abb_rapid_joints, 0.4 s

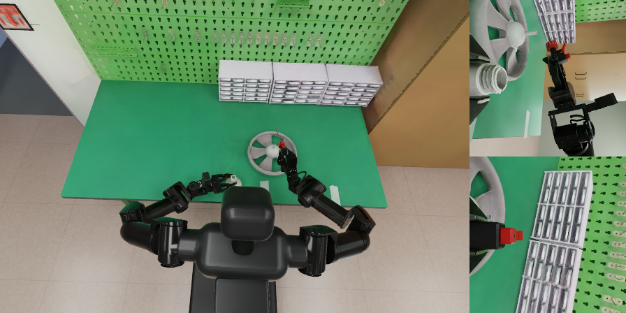R joints -29 -56 63 -104 -54 -2 -35, 561 -216 174, 95 16 -26, 20 -97 14, 26. L joints -22 51 -68 -93 42 -24 -21, 398 44 137, 36 -93 -10, -93 -36 -1, 35. Camera -151 36 1397, 48 1 -88, 5 -100 2
T_ROB_R: MoveAbsJ [-28.7,-55.9,63.3,-104.2,-54.2,-1.5,-35.3], vmax, fine, tool0;
T_ROB_R: g_MoveTo 25.9;
T_ROB_L: MoveAbsJ [-21.9,51.5,-68.0,-93.3,42.3,-24.0,-21.1], vmax, fine, tool0;
T_ROB_L: g_MoveTo 35.4;

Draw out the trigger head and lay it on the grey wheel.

T_ROB_R: MoveAbsJ [-16.3,-39.3,55.3,-76.0,-67.3,-30.7,-13.6], vmax, fine, tool0;
T_ROB_R: g_MoveTo 0.0;
T_ROB_L: MoveAbsJ [-21.9,51.7,-68.0,-93.3,42.4,-23.7,-20.9], vmax, fine, tool0;
T_ROB_L: g_MoveTo 0.0;
